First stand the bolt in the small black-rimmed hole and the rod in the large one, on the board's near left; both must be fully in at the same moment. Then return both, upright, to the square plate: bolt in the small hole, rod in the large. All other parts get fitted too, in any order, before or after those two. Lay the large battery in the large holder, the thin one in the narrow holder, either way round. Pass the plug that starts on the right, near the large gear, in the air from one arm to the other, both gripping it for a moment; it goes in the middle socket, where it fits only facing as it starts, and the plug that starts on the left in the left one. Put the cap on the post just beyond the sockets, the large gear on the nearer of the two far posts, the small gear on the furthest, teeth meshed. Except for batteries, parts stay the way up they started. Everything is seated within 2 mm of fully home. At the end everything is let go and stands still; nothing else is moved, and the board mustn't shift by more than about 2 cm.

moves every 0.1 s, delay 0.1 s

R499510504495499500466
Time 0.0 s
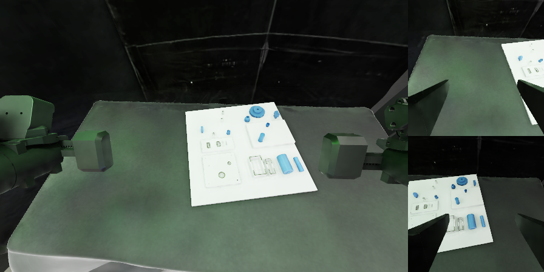C555 R565569291505564577600498495086 L438569299503566575600500496087

R497521508491498500466
R496535513485496499480
R495544517481495500500
R495548519478495500500
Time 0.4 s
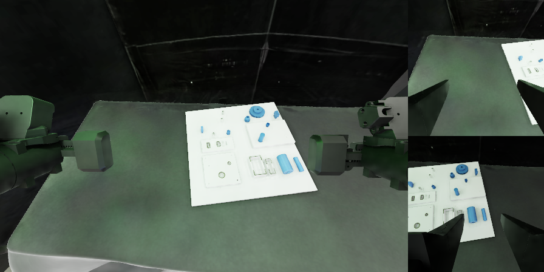C555 R564579295503575566600498498051 L438569299503566575600500496087

R496549519477495499500
R495548519478495499500
R495549519478495499500
R495548519478495500500
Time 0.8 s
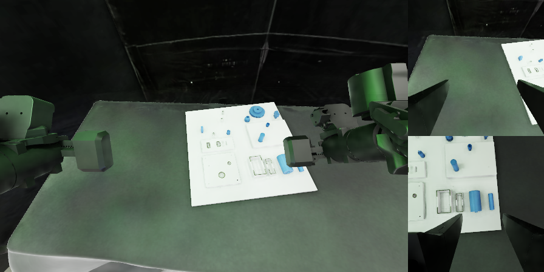C555 R562599302499592539600499506052 L438569299503566575600500496087

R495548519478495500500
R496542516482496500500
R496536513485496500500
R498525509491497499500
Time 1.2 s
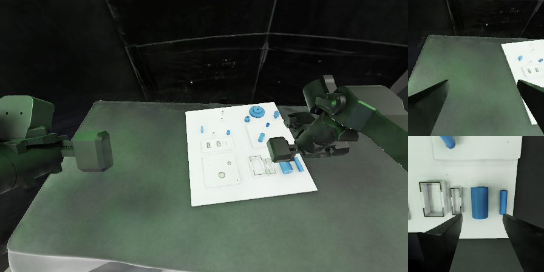C555 R560617308498599511599501512052 L438569299503566575600500496087

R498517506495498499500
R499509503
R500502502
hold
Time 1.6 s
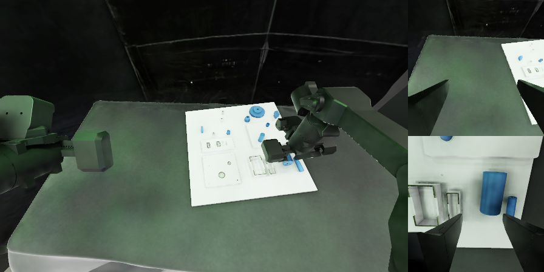C555 R560623310498600504599502514052 L438569299503566575600500496087

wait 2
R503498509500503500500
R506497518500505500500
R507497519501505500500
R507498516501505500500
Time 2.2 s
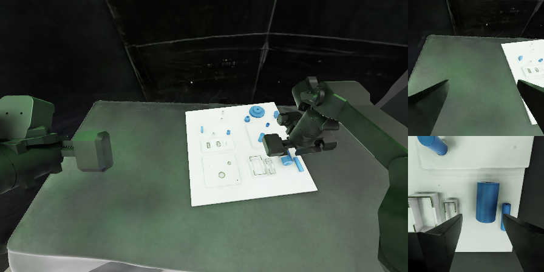C555 R561623314498600505599501510052 L438569299503566575600500496087

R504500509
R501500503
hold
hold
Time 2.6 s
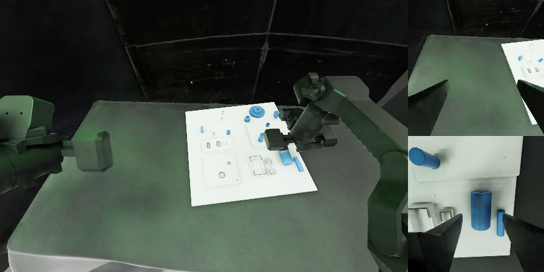C555 R562623317498600505600501506052 L438569299503566575600500496087

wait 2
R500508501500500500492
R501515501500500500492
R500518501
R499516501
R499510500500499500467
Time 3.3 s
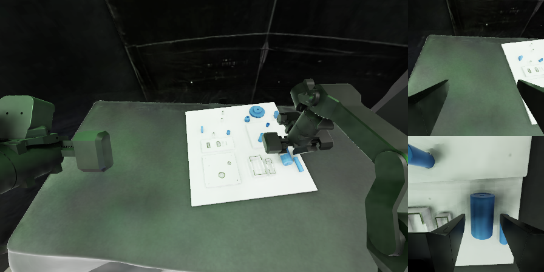C555 R562628317498600505600501506045 L438570299503566575600500496087

R500504500500500500467
R500500500500500500482
R500500500500500500485
R500500500500500500485
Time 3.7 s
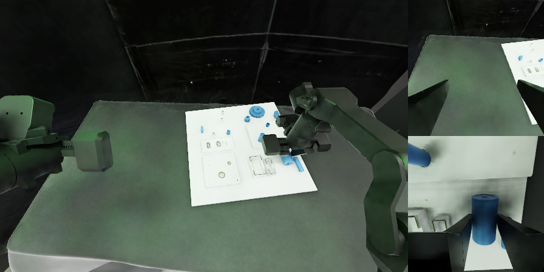C555 R562630317499600505600501507027 L438570299503566575600500496087

R500500500500500500485
R499492500
R499484498
R485479495
R472480491500499500490
R459489487500498501490
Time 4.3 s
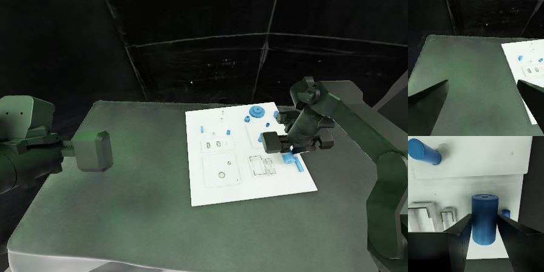C555 R559624316499600504600501507027 L438570299503566575600500496087

R455496485500497501490
R458501486
R463502489501498500490
R476504492
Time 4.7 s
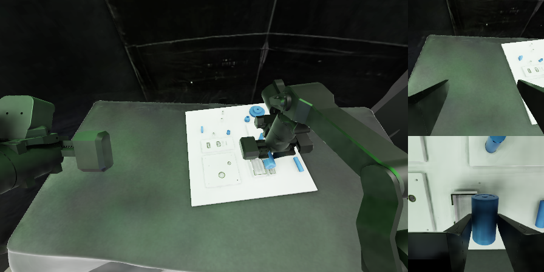C555 R543622311499600504599501511027 L438570299503566575600500496087

R485506495
R494503499
R498500499
R500499500
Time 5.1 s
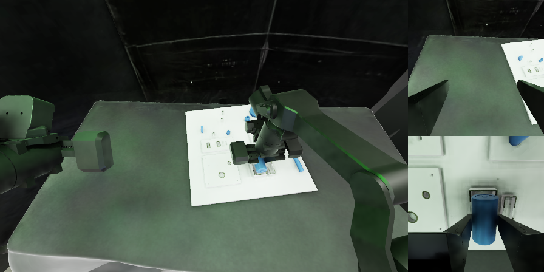C555 R537624309499600505599501511027 L438570299503566575600500496087

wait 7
R500502501
R500504502501501500490
R500508501
R500511500
R500511500
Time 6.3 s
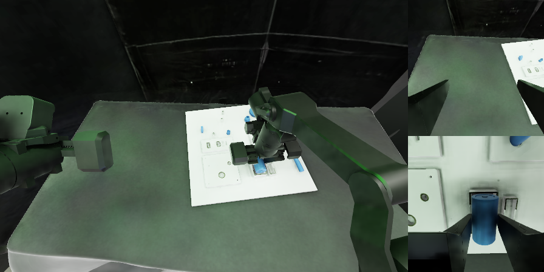C555 R537626309499600506599501511027 L438570299503566575600500496087

R500510500500499500490
R500507500
R500503500
hold
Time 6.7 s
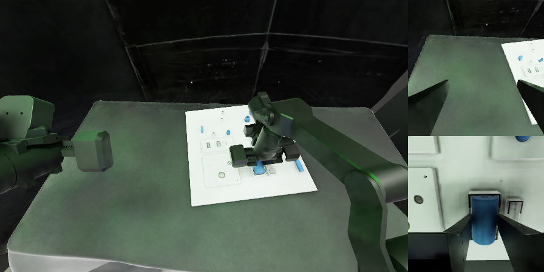C555 R537629309499600506599501511027 L438570299503566575600500496087

hold
hold
R500501499500500500515
R500500500500500500515
R500500500500500500513
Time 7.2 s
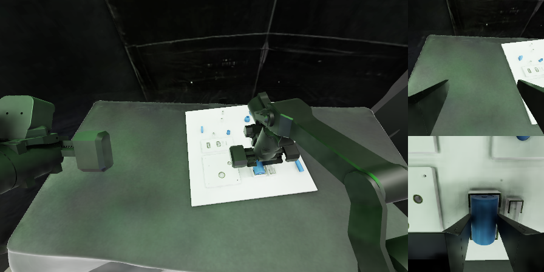C555 R537629309499600506599500511037 L438570299503566575600500496087

R500498501
R500492499
R500484499
R505477500
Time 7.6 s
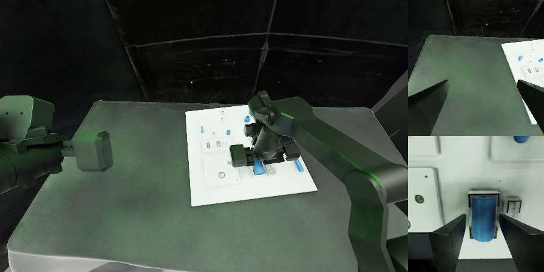C555 R537627309499600506599500511042 L438570299503566575600500496087

R510474500
R527480501500499500492
R540486501500499500492
R549494501
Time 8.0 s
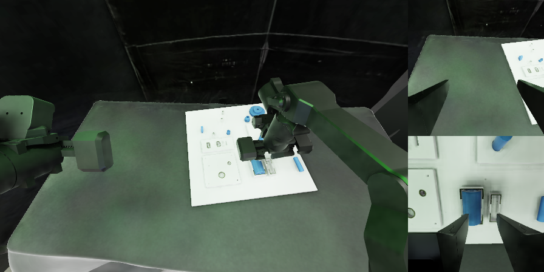C555 R544618309499600506599501512033 L438570299503566575600500496087

R551497503499499500500
R548504503
R545508503
R534517502500499499500
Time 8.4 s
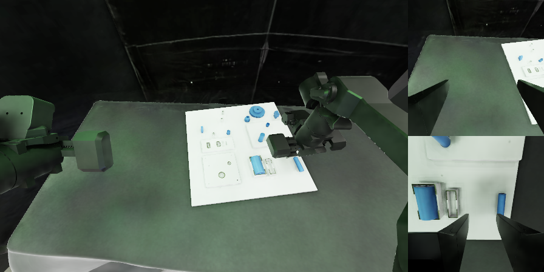C555 R564618310498600505599501513035 L438570299503566575600500496087

R524522502
R511522501
R505518501
R502509500
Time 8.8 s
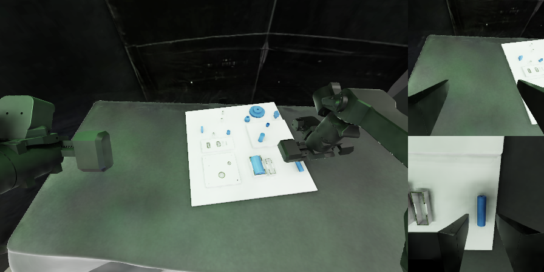C555 R572626311498600505599501514035 L438570299503566575600500496087

R500503500
hold
hold
R500505500499500500491
R500511499499500500491
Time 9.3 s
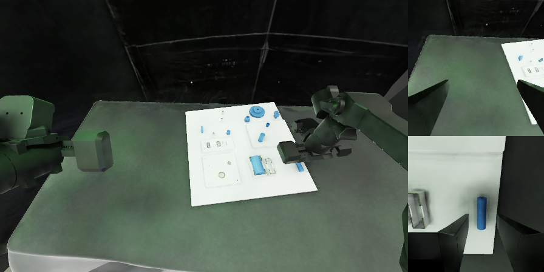C555 R572628311498600505599501514030 L438570299503566575600500496087

R501512499
R500511499
R500505501501500500474
R500503500500500500474
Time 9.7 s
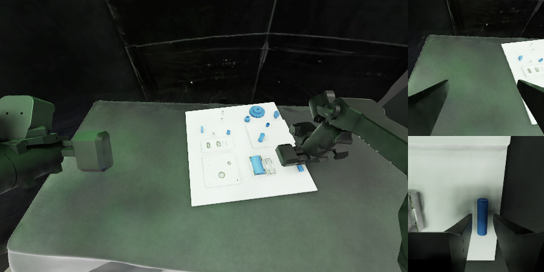C555 R572631310498600505599501514020 L438570299503566575600500496087

R501501500500500500488
R500500500500500500489
R500501500500500500489
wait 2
R499493499
R499486499
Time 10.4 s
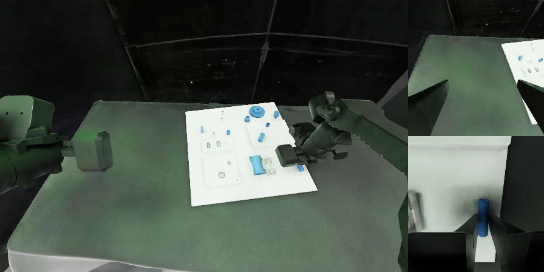C555 R572632310498600505599501514012 L438570299503566575600500496087

R486483499
R472485498
R460491498500501501490
R457497497
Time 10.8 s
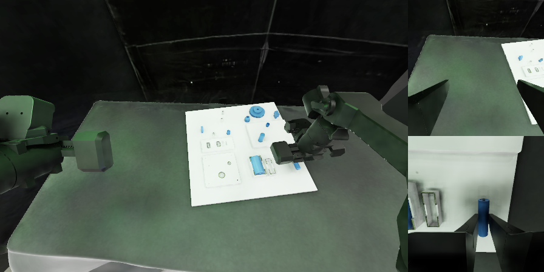C555 R565626310498600505599501514012 L438570299503566575600500496087

R462501497
R466502498501501500490
R478504499
R487505499
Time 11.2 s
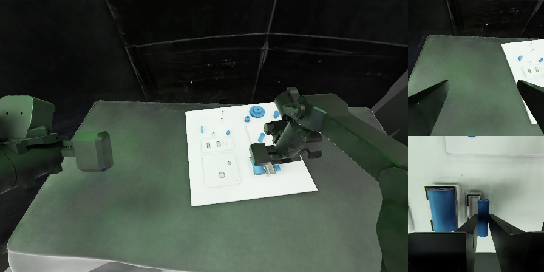C555 R550627309498600505599501513012 L438570299503566575600500496087

R495503500
hold
hold
hold
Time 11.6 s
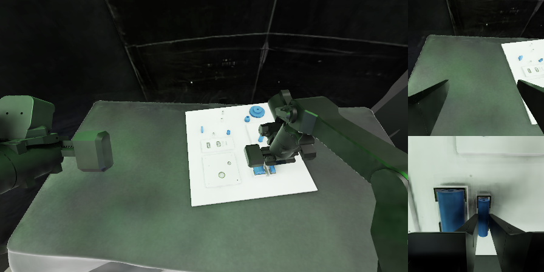C555 R548628309498600505599501512012 L438570299503566575600500496087

hold
R501502500
R501503500
R501507500
R500507500499501500490
R500505500
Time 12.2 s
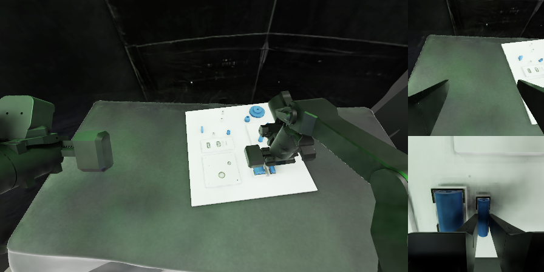C555 R548629309498600505599501512012 L438570299503566575600500496087

R500502499
hold
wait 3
R500500500500500500514
R500501500500500500513
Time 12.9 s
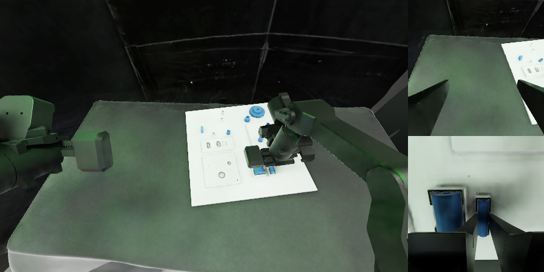C555 R548630309498600504599501511012 L438570299503566575600500496087

R501500500500500500512
hold
R500490501
R500481500
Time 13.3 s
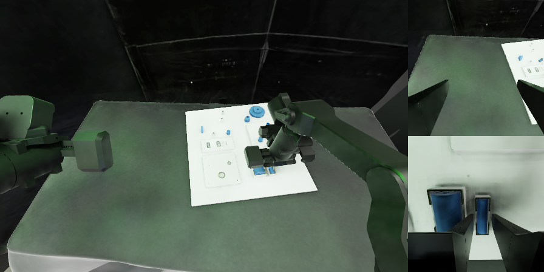C555 R548630309498600505599501511023 L438570299503566575600500496087

R502472508504500500511
R502469516507500500511
R504474534512502501505
R506482544515503501500
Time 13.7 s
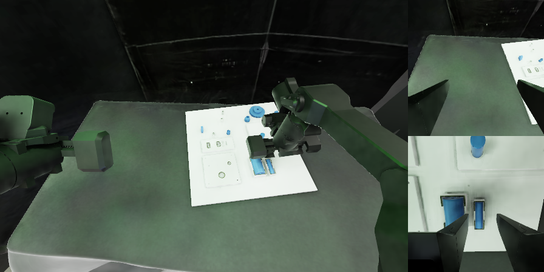C555 R549619314498599511599501510035 L438570299503566575600500496087

R508491551518503502500
R507495553519503502500
R508497553518503501500
R507500551517503501500
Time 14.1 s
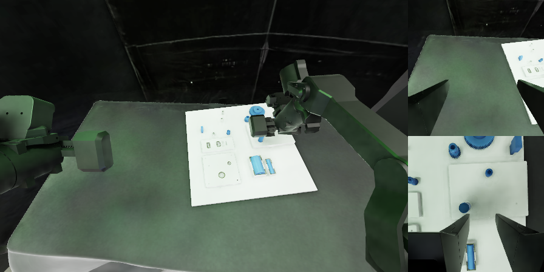C555 R552617334498594535600500506033 L438570299503566575600500496087

R506507543515502501500
R504512535512502501500
R502515519506501501500
R501516509
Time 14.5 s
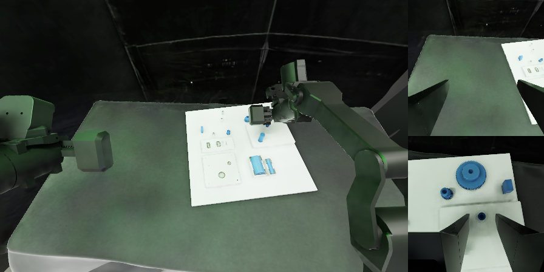C555 R554620349498586551600500504033 L438570299503566575600500496087

R501509502
R500504500
hold
hold
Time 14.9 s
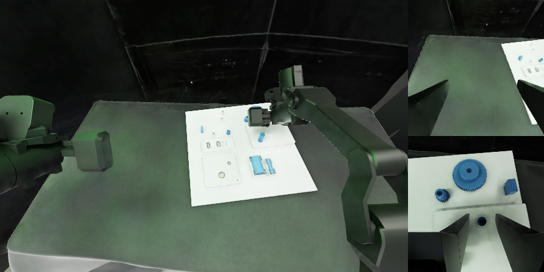C555 R555624350498585552600501503033 L438570299503566575600500496087

hold
R500504501501500500491
R499510500501500500491
R500512500
R500511500
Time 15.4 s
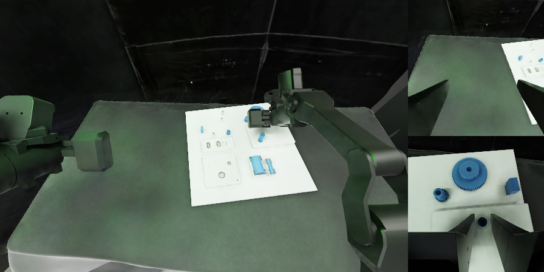C555 R555626350498585553600501503022 L438570299503566575600500496087

R499506500500500500475
R501504500499500500475
R500501500499500500489
R499501500500500500490
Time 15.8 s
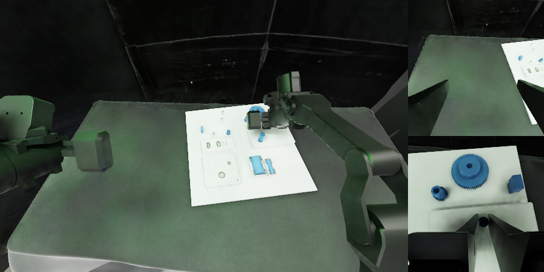C555 R554628350498585553600501503010 L438570299503566575600500496087

R501502500500500500490
R500502499
hold
hold
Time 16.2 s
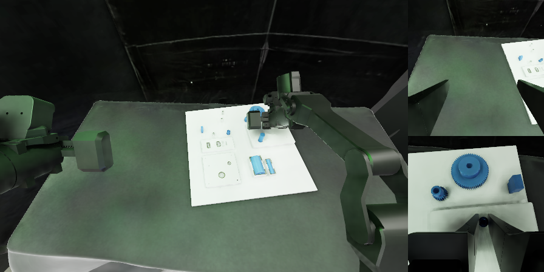C555 R554628350498585553600501503010 L438570299503566575600500496087

hold
R500492499
R501485499
R498475498
R498469496
R488469487502497500490
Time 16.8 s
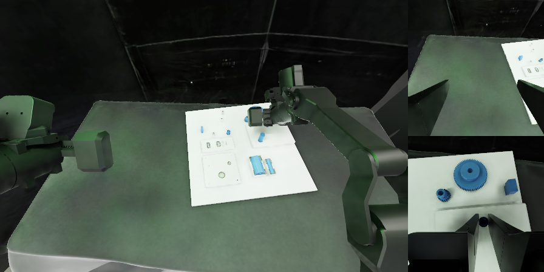C555 R554622350497585552600501503010 L438570299503566575600500496087

R478473478503494500490
R467485469504491501490
R462493464504490501490
R459498462504490501490
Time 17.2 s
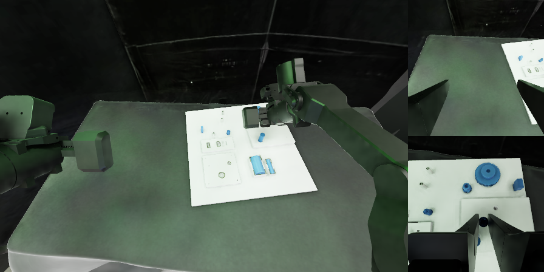C555 R545613340492583555599501512010 L438570299503566575600500496087

R459500462504490501490
R459500462505490501490
R460501462505490501490
R462506465504491500490
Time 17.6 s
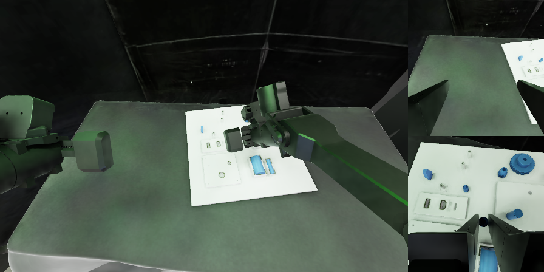C555 R528613325483580558597501526010 L438570299503566575600500496087

R466512468504491500490
R476521477503494501490
R485526485502496501490
R492523494
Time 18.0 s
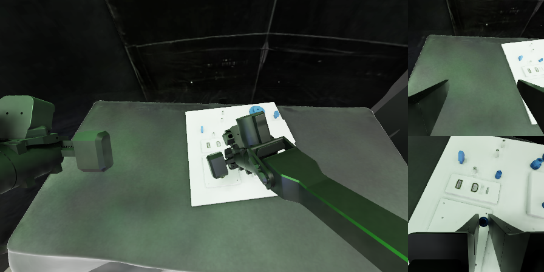C555 R517619314476577560593501536010 L438570299503566575600500496087

R496519497
R499509500
R501502500
hold
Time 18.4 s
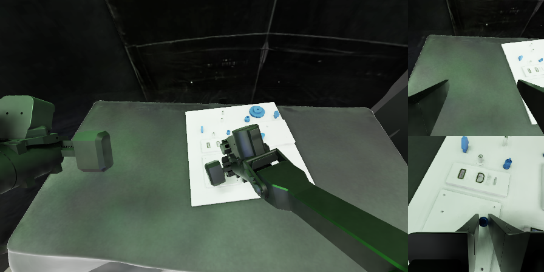C555 R515625312476576560593501537010 L438570299503566575600500496087

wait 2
R500500501
R500501501
R500501501
R500503500
R500502499
R501501498
